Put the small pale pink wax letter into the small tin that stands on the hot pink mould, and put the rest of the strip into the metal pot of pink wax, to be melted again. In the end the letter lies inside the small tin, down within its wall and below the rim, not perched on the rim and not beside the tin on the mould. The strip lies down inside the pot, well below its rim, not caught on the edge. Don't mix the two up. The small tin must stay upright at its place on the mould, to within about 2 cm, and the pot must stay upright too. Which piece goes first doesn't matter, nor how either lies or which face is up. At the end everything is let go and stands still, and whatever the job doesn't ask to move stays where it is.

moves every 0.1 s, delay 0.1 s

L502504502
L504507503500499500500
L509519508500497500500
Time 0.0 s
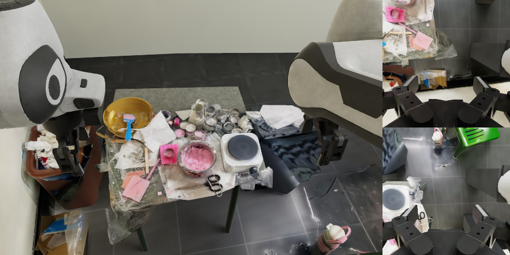C549 R568635350502600496510496401085e577546236 L444633345502600499511499401085e452546228

L515530512500495500500
L523548518499493500460
L531561523498491500460
L536573527498490499460
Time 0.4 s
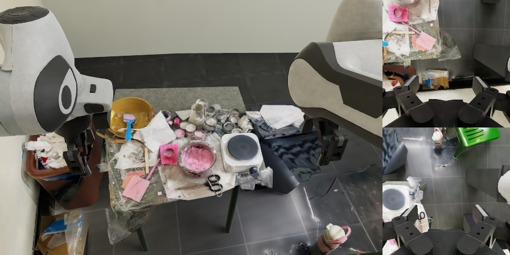C549 R568635350502600496510496401085e577546236 L447641348500600502515501401068e452544234

L538579529497489499460
L538582529497488498468
L537583529497488498481
L536583528497488498494
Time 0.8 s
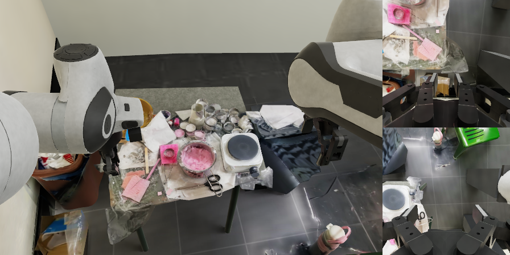C549 R568635350502600496510496401085e577546236 L457662356499600502524502403022e453540253

L535584528497488498500
L532580527497488498500
L528577527498489499500
L523570525498491499500
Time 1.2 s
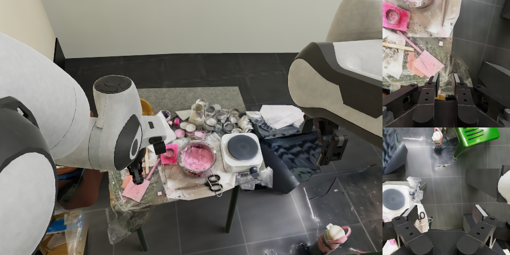C549 R568635350502600496510496401085e577546236 L467684362500600501534501406022e453541279

L520564522498492500500
L516554517498494500500
L512545514499495500500
L507533511500496500500
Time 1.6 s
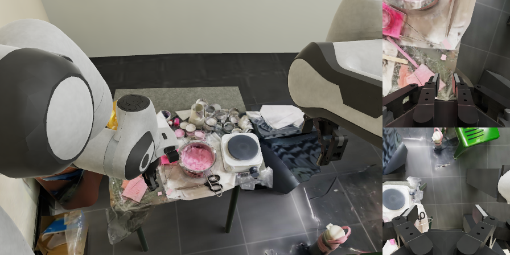C549 R568635350502600496510496401085e577546236 L472700366500600500540500408022e453547298

L504524508
L501515506
L500510505
L500507504
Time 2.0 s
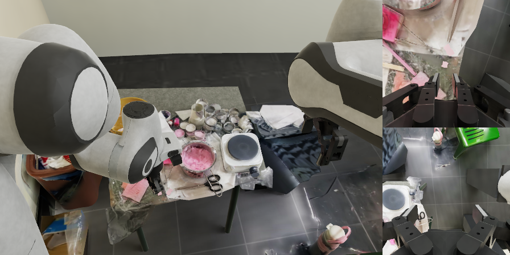C549 R568635350502600496510496401085e577546236 L473705367501600500541500409022e454550304

L500506503
L500506502
L500506502
L501506502
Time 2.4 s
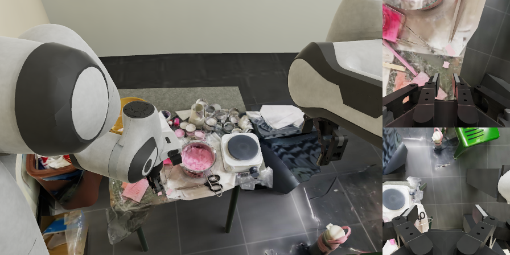C549 R568635350502600496510496401085e577546236 L473705368500600500542500409022e454551305

L501506501
L501504501
L500502501
hold
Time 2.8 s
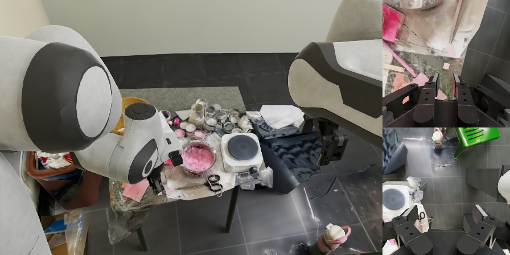C549 R568635350502600496510496401085e577546236 L473707368500600500542500409022e454551306

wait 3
L500498499
L500498499
L500498499
L500498499
L500498499
L500501499
L500503499500501500500
L503507501500504500500
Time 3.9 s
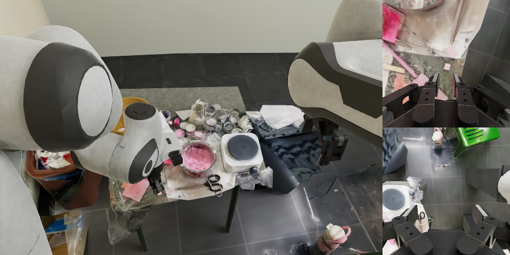C549 R568635350502600496510496401085e577546236 L473707368500600500542500409022e454552307

L505511502500506500500
L506514503500507500500
L507517504499508500500
L506518505499507500500
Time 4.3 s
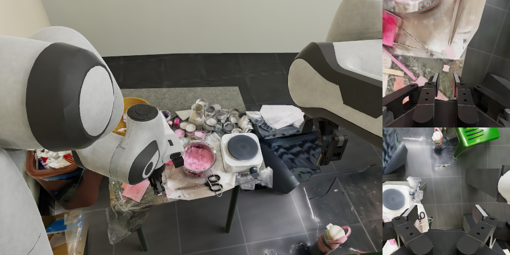C549 R568635350502600496510496401085e577546236 L475708368499600500537501407022e455553308

L505518506499506499500
L503517506500505499500
L501515505500504499500
L500513504500504500500
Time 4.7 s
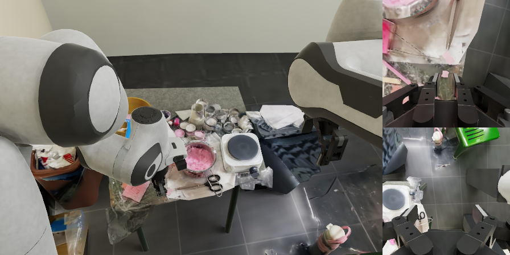C549 R568635350502600496510496401085e577546236 L476711369500600500535500406022e456555311

L499512503500503500500
L499511503500503500500
L500510503
L500509503
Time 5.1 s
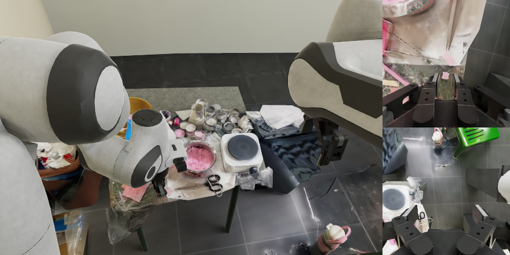C549 R568635350502600496510496401085e577546236 L476713369499600500534500406022e456556312

L500509503
L500509503
L500509503
L500510503
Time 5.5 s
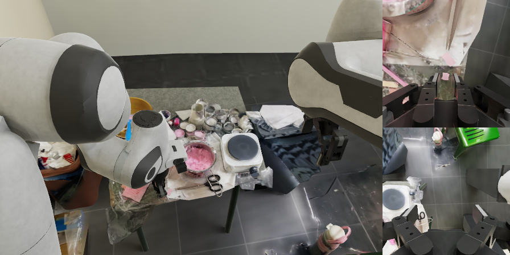C549 R568635350502600496510496401085e577546236 L476714369499600500534500406022e456556313

L500510503
L500510503
L500509503
L500508503
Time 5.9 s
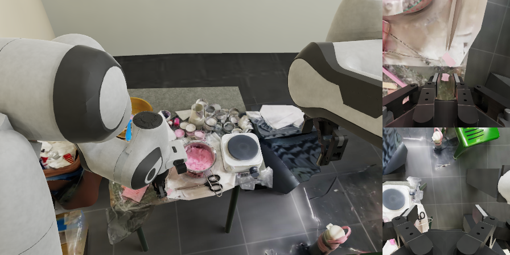C549 R568635350502600496510496401085e577546236 L476715369500600500533500406022e457557314

L500507503
L500506503
L500506503
L500505502
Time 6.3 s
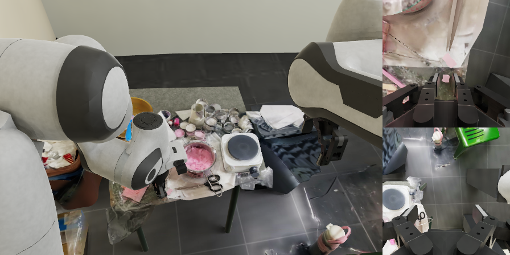C549 R568635350502600496510496401085e577546236 L476716369500600500533500406022e457558314

L500504501
L500504501
L500504501
L500504501
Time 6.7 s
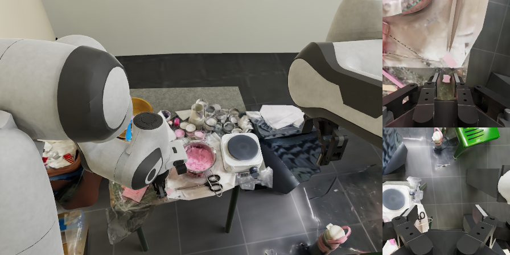C549 R568635350502600496510496401085e577546236 L476716369500600500532500405022e457558315

L500504501
L500504501
L500504501
L500504501
L500504501
L500503499
L499501496
L499501496500500499478
L499502496500500499478
L499502496500500499481
L499502495499499500488
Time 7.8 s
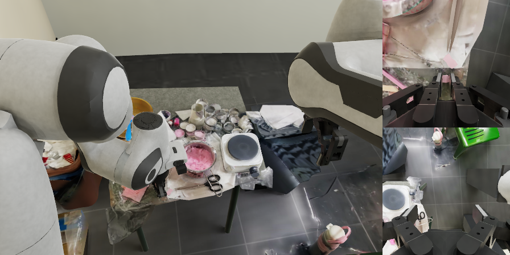C549 R568635350502600496510496401085e577546236 L476715370500600501531501405012e457558314

L499502495499499500488
L499502495499499500488
L499502495
L499502495
L499502495
L499502495
L499502495
L499502495
L499502495
L499502495
L499502495
L499497495
L499492495
L499481495
L499471495
L498461499
L498454503
L496457513
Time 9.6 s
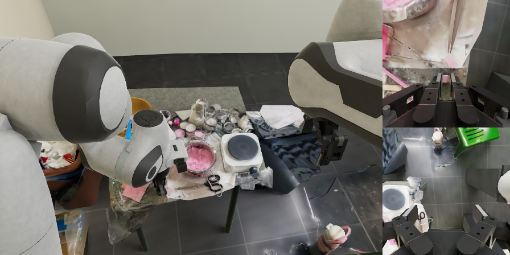C549 R568635350502600496510496401085e577546236 L476711371500600501530501405012e456556312

L496464520
L498475532
L502484541498498499490
L507490550498498498490
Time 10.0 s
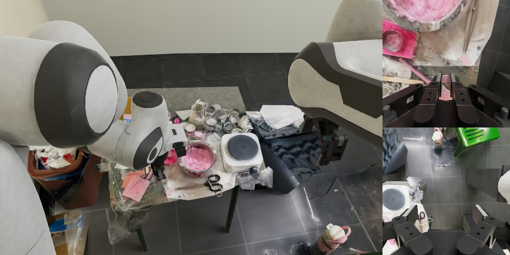C549 R568635350502600496510496401085e577546236 L475704381498600502530503405012e455555311

L512495556497498498490
L516499554497498497490
L519501551497498497490
L519501540497498497490
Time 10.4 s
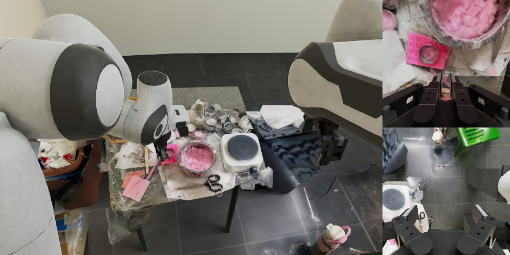C549 R568635350502600496510496401085e577546236 L478703398498600503531503405012e456560317

L518499530497498497490
L515499516497498497490
L512498506497498497490
L509499499497498497490
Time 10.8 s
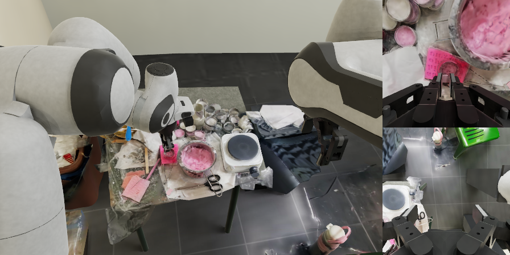C549 R568635350502600496510496401085e577546236 L481706406498600502530503405012e456565322

L507500496497498498490
L507500496497498498490
L507500497498498498490
L506497498498498498490
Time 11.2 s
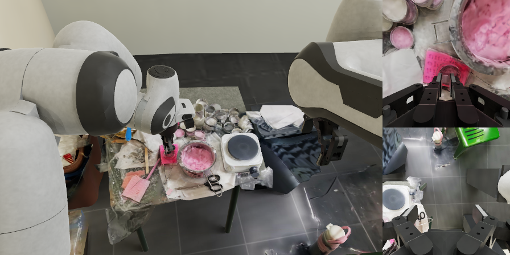C549 R568635350502600496510496401085e577546236 L481709406498600501530502405012e457567324

L506495498499498498490
L506495498499498498490
L506495498499498498490
L506495498499498498490
L506495498499498498490
L505495498499498498490
L505495498
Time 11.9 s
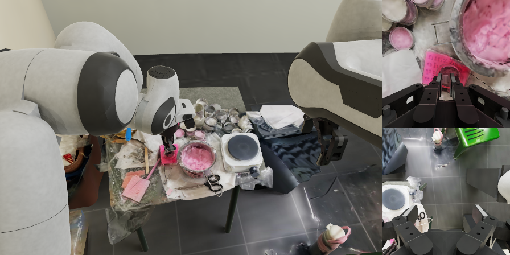C549 R568635350502600496510496401085e577546236 L482709406499600501532501405012e457568324

L503495498
L501495498
L499496498
L498496498
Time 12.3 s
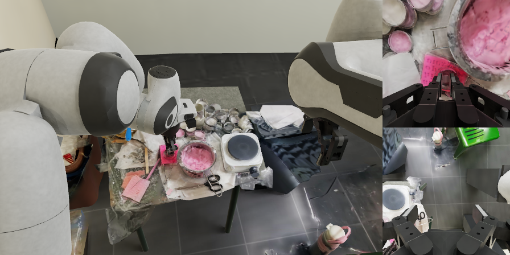C549 R568635350502600496510496401085e577546236 L483709406500600500532500405012e457568324

L498496499
L498496499
L498496499
L498496499
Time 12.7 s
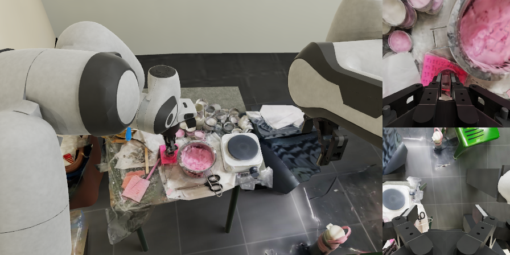C549 R568635350502600496510496401085e577546236 L483709406500600500532500405012e457567324

L498497498
L499499498
L499500498
L500501497
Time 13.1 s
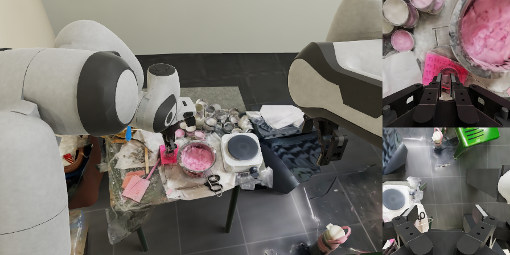C549 R568635350502600496510496401085e577546236 L482708406500600500532500405012e457567324

L500501497
L500501497
hold
hold
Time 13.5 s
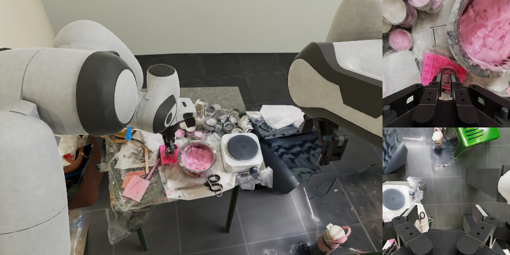C549 R568635350502600496510496401085e577546236 L482708405500600500532500405012e457567324

hold
hold
hold
hold
hold
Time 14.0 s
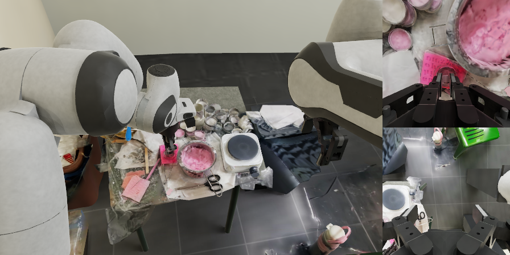C549 R568635350502600496510496401085e577546236 L482708405500600500532500405012e457567324

hold
L501501501500500500514
L501501501500500500510
L501501501500500500510
hold
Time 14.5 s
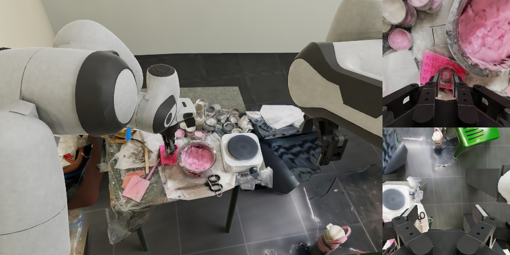C549 R568635350502600496510496401085e577546236 L482708405500600500532500405022e457567324

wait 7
L499497500
L498494498500498500500
L495490489500494500500
L491486480500489500500
L490487464500481500500
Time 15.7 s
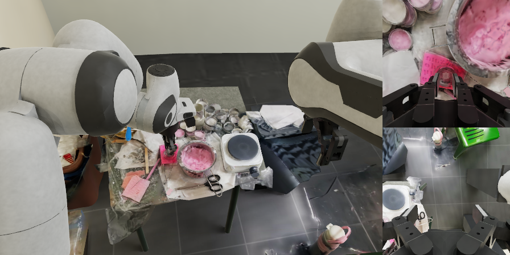C549 R568635350502600496510496401085e577546236 L482707404501600500535499406022e457565322

L489488450500475501500
L493491438500470501500
L497492430500467502500
L503493431500466502500
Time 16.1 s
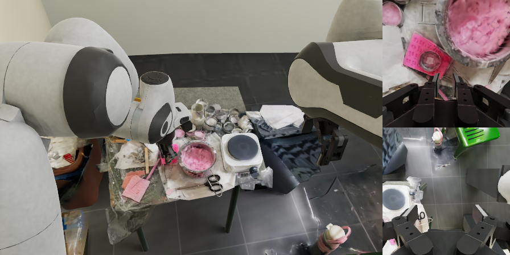C549 R568635350502600496510496401085e577546236 L480706391501600499558499419022e458560316

L507492434501467502500
L508496447501472501500
L507499457501477501500
L504501472501484501500
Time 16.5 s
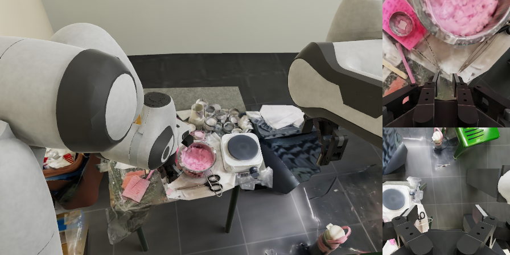C549 R568635350502600496510496401085e577546236 L483707374501600499579499438022e461554309

L501502483500488501500
L499500492500492501500
L499499497501495501500
L499498499501496501500
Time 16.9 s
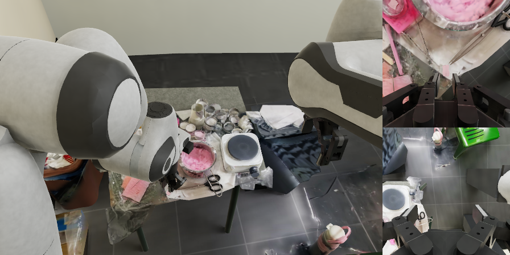C549 R568635350502600496510496401085e577546236 L483708370501600499583499444022e462553308

L499498498501497501500
L500498498500497501500
L500498497500497501500
L500498498
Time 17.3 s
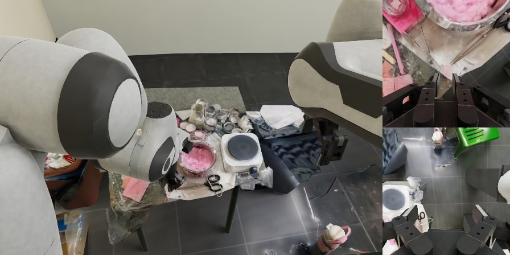C549 R568635350502600496510496401085e577546236 L483708370500600500584499445022e462553308

L500498498
L500497499
L499497499
L499498499
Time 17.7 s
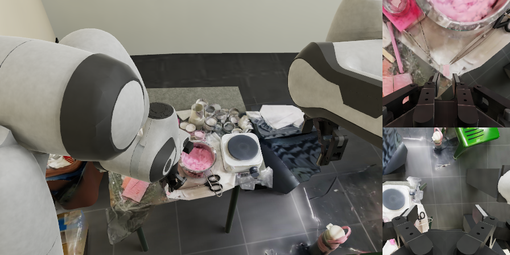C549 R568635350502600496510496401085e577546236 L483707370500600500584500446022e463553307

hold
hold
hold
hold
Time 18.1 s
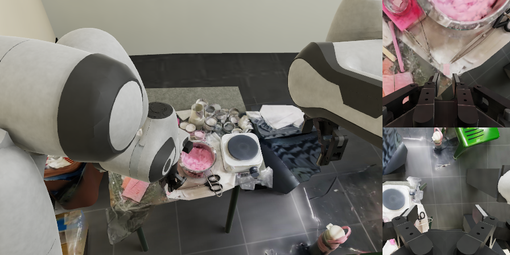C549 R568635350502600496510496401085e577546236 L483707369500600500585500447022e463553307

hold
L500503501
L500505501
L501508502
L501512502
L502515503
L502518504
L502519505
L503520506
L503519507
L503518508
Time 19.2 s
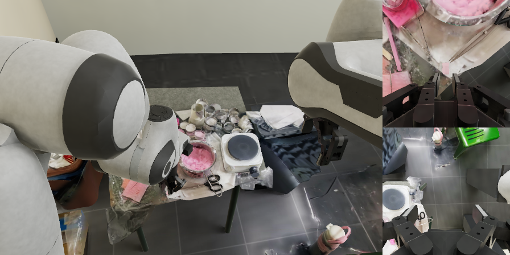C549 R568635350502600496510496401085e577546236 L482710368500600499585500447022e463554308

L503517509
L503516509
L503515510
L503515509
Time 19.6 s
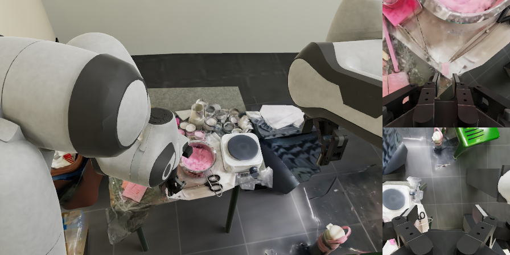C549 R568635350502600496510496401085e577546236 L482711368500600499585500447022e463555310

L503515509
L503515509
L503515509
L503514509
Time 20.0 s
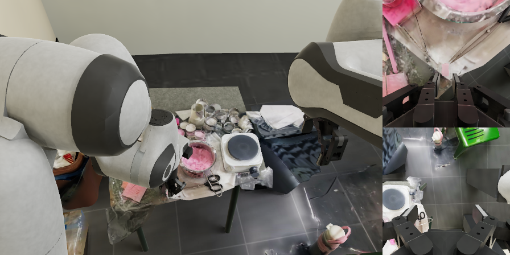C549 R568635350502600496510496401085e577546236 L482712368500600499585500447022e464556310

L503514509
L503514509
L503513509
L503513509
